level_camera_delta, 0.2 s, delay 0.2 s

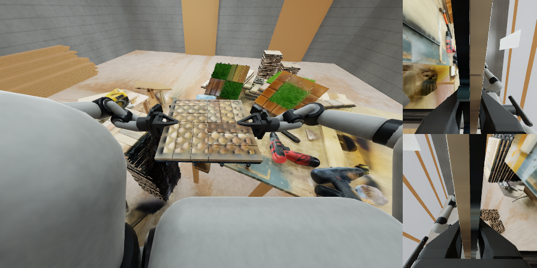R 148 308 340, -100 1 -1, 1 100 3, 23. L -97 307 343, 100 1 1, 1 -100 -3, 23. Base. Camera 543, 0 72 69, 100 0 0

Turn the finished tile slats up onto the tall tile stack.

R499496501501501502477 L500495500500501499477 B500500500
